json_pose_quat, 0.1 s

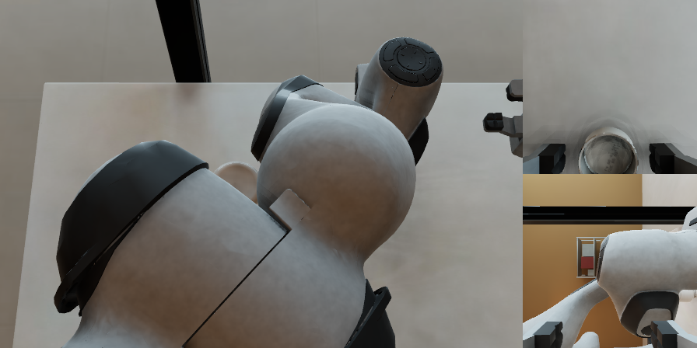R 457 -244 286, -1 100 -1, 0 -1 -100, 62. L 507 -142 14, 0 1 -100, 100 1 0, 61. Camera 143 14 915, 35 0 -94, 0 -100 0
{"right": {"position": [0.457, -0.244, 0.286], "rotation": [0.705, -0.709, -0.003, 0.001], "gripper": 0.062}, "left": {"position": [0.507, -0.142, 0.014], "rotation": [0.004, -0.704, -0.710, -0.002], "gripper": 0.061}}

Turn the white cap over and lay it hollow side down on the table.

{"right": {"rotation": [0.705, -0.709, -0.002, 0.001]}, "left": {"rotation": [0.004, -0.706, -0.708, -0.002], "gripper": 0.021}}
